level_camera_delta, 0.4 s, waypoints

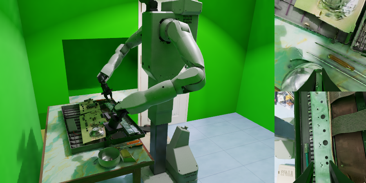R -228 676 1614, 40 80 -45, -90 26 -34, 24. L -178 670 1060, -40 90 18, 69 16 71, 9. Base. Camera 791, 0 34 94, 100 0 0

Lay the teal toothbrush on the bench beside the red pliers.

R528528551506488525501 L522533433485503475496 B500500500
